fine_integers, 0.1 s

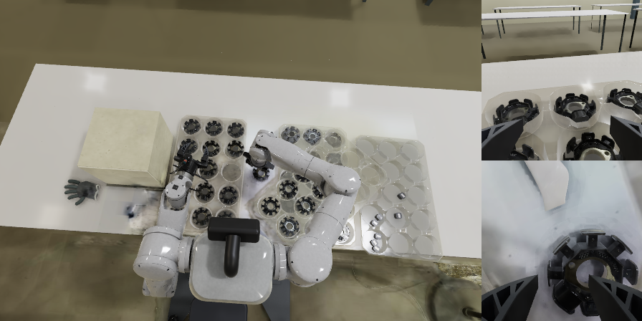R 401 -76 57, 0 0 -100, -39 -92 0, 42. L 459 199 127, 95 -16 -28, -17 -98 -1, 80. Camera 1 -10 1201, 35 1 -94, 7 -100 2
40058,-7615,5691,-30757,6286,19,4241,45873,19875,12701,24289,-2233,18219,8000

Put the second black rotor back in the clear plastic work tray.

39995,-7490,5159,-30730,6289,42,4250,45876,19890,12701,24284,-2241,18213,8000
